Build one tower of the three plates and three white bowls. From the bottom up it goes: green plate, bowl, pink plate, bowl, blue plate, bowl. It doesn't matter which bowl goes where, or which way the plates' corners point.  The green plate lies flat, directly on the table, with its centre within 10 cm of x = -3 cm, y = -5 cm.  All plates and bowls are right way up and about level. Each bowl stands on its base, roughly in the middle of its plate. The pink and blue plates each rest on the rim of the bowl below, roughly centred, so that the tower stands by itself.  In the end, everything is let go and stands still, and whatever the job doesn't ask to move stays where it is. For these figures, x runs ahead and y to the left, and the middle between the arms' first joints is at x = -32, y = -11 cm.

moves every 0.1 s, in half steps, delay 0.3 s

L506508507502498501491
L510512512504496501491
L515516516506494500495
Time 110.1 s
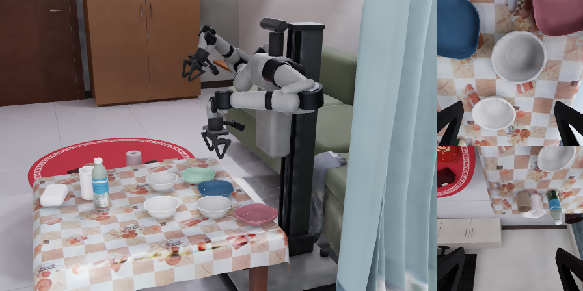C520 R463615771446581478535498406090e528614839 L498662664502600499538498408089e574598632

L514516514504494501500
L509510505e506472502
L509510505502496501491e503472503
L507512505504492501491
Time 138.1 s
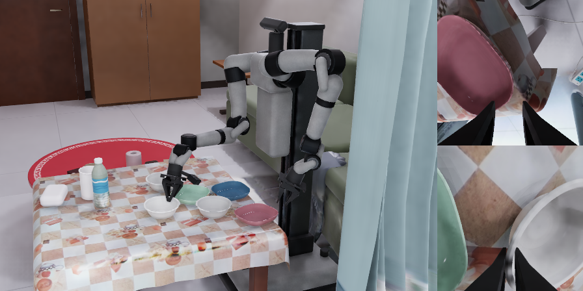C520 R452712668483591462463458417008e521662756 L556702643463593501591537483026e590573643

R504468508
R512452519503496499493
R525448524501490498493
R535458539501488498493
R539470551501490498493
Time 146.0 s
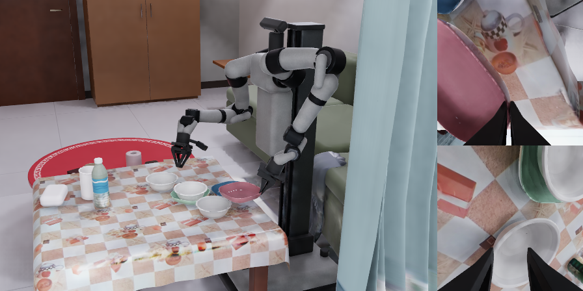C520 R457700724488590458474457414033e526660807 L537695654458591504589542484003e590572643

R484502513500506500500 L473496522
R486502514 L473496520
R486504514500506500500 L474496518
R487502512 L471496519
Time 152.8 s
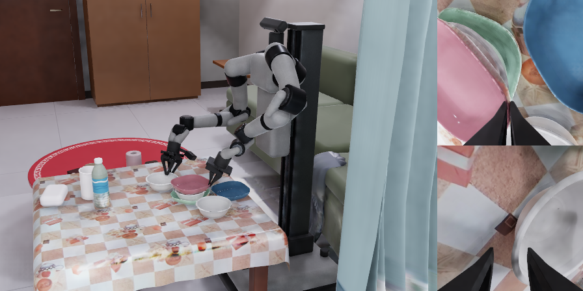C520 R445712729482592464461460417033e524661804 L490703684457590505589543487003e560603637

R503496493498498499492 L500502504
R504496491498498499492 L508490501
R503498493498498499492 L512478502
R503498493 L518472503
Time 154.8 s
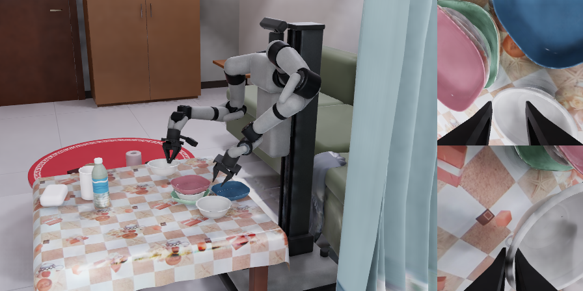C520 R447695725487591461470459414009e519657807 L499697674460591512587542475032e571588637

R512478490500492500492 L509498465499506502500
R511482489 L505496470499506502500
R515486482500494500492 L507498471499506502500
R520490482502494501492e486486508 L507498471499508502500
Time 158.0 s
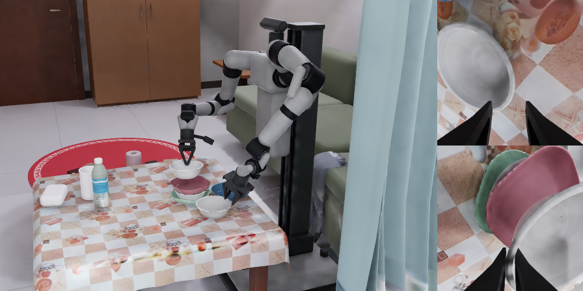C520 R468689704501591459503459409009e505648806 L510700644467591525572541443032e573585637

R508500490498494499492 L500498506
R508498490500494500492 L500498506
R504498495e490492498 L500498504
hold
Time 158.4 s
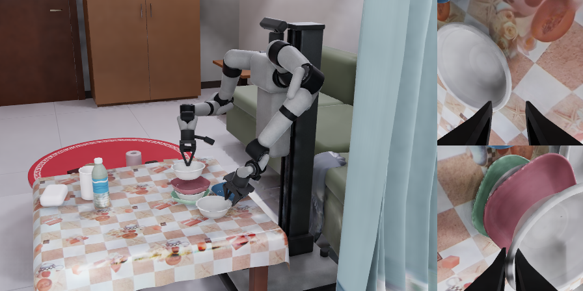C520 R469690703503591459507459409009e504648805 L510701644468591526570542442032e573585637

hold
hold
hold
hold
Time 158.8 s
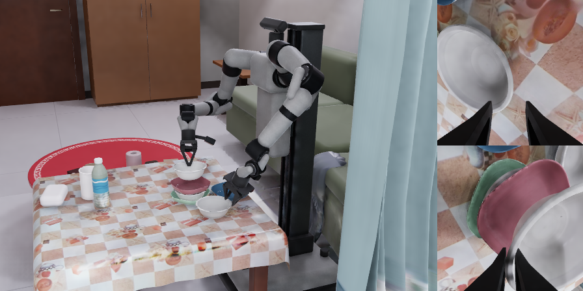C520 R470689702503591459510459409009e503648804 L510700644467591527570542442032e572585637

hold
R503520499506500502492
R504540500512500507492
R503544499512500509492
R500532500507502505492
R497522501
R500518500
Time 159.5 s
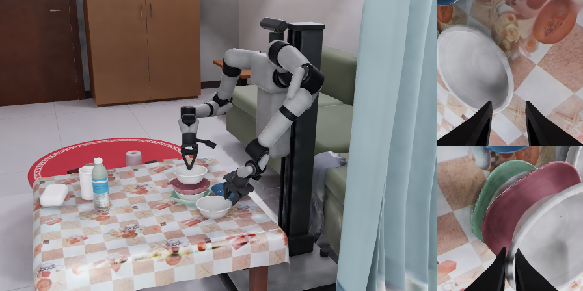C520 R471695702501593464511464407009e503648803 L510700644467591527570542442032e572585637

R501510496499500502514
R501506498499500502511
R501502498499500502510
hold
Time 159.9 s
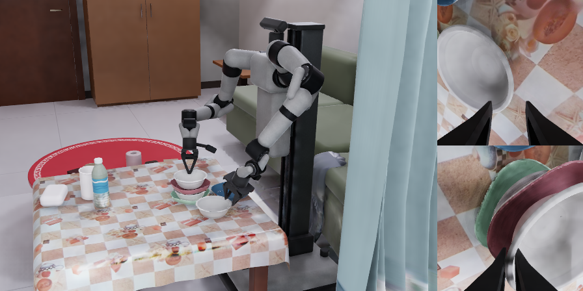C520 R470698702500594465510465407009e504649802 L510700644467591527570542442032e572585637

R500484504
R500466511
R502456518502498501500
R498460523
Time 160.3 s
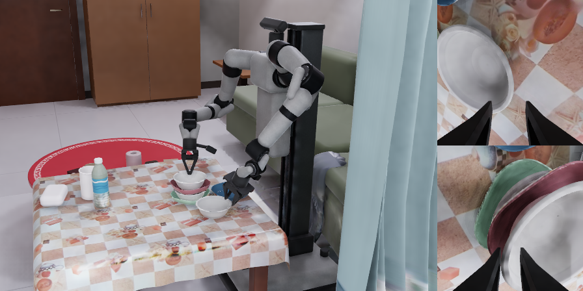C520 R470698702499593465510465407019e504649803 L510700644467591527570542442032e572585637

R508474524502494501508
R521490523500490500508
R541508526499488497505
R557518525497488497500
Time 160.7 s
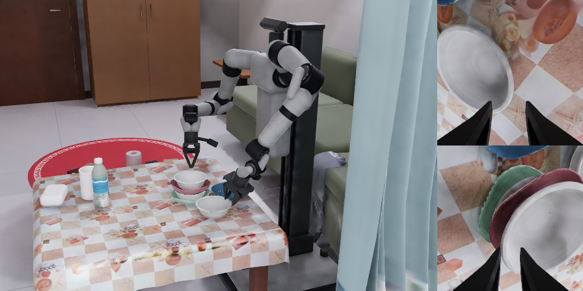C520 R472691705501593464512465407022e504647807 L510700644467591527570542442032e572585637

R565528526499488497500
R561532525500488500500
R564532522499486497500
R561530521499486497500
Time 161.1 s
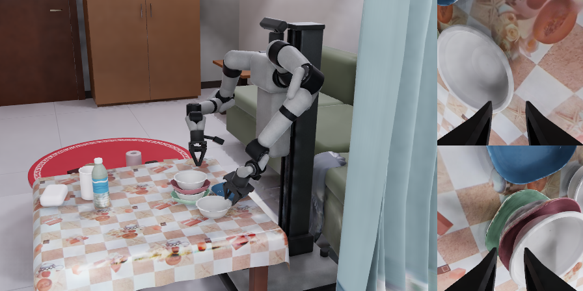C520 R481693710505593464519463409026e507646812 L510700644467591527570542442032e572585637

R539522517499492497500
R532518512498492499500
R528516511500490500500
R526514510500490500500e498488510
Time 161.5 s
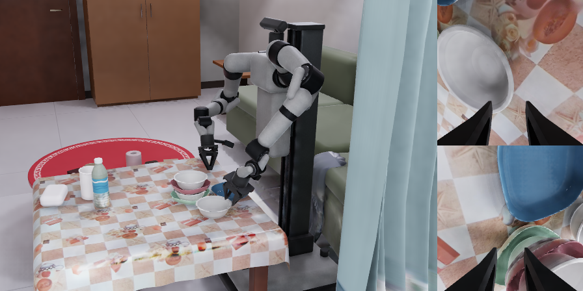C520 R492699713510592463525462411027e512646816 L510700644467591527570542442032e572585637

R521512508498490499500e491486507
R512510509498488499500
R502508507501492503500
R505506504500494500500
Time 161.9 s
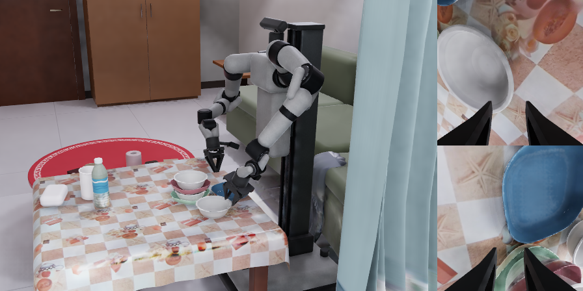C520 R498701714514591462531460414027e513645817 L510700644467591527570542442032e572585637

R507506505500492500500
R507508505500492500500
R507508503498492499500
R507508503498492499500e489490500
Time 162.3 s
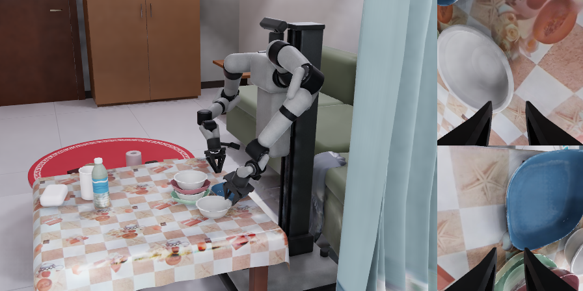C520 R500703716516591463535459416027e512644817 L510700644467591527570542442032e572585637

R507508505500492500500e489490500
R500504504
R496504505
R497502503
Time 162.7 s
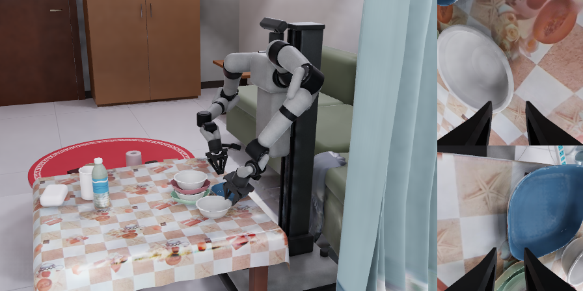C520 R502704716520591462539458418027e511644817 L510700644467591527570542442032e572585637

R497502501
R497502501
R497502503
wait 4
R505522491
R509544482
R517550477
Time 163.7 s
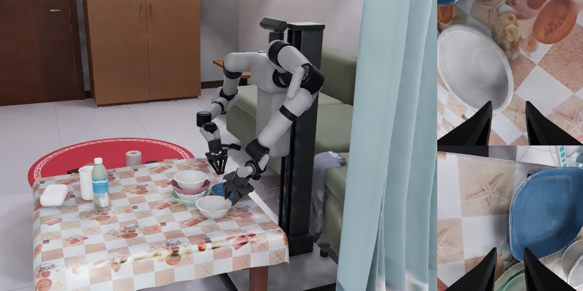C520 R502704716519591463540458418027e511644816 L510700644467591527570542442032e572585637

R522542474498500495500
R514530480
R511520483
R509508488499500497474
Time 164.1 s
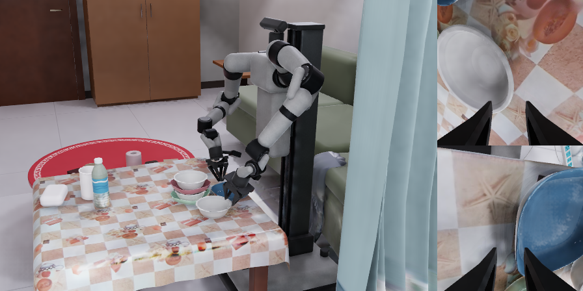C520 R503714714519592464541460418027e512648813 L510700644467591527570542442032e572585637

R508504495499500497474
R506500496498500499487
R504500500
R504500500
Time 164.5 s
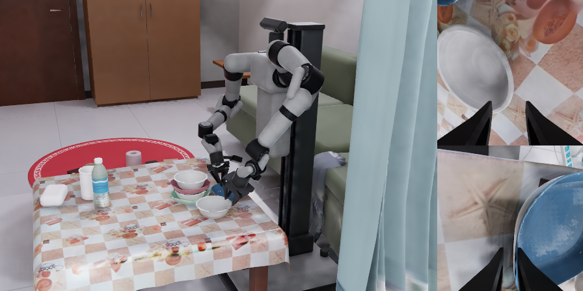C520 R503716712519591464540459418002e514650811 L510700644467591527570542442032e572585637

R505500498
R503482499
R503464499
R504432500
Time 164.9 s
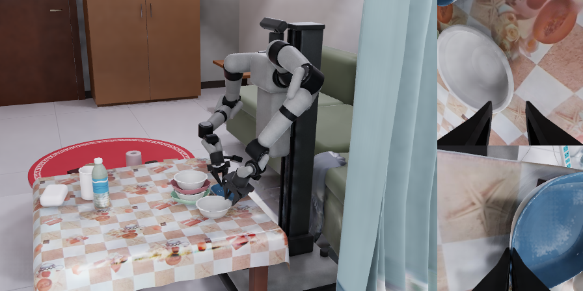C520 R504716712519591463540459418002e514650811 L510700644467591527570542442032e572585637

R498412499
R490398498
R485398499e470468512
R476406495e466470504
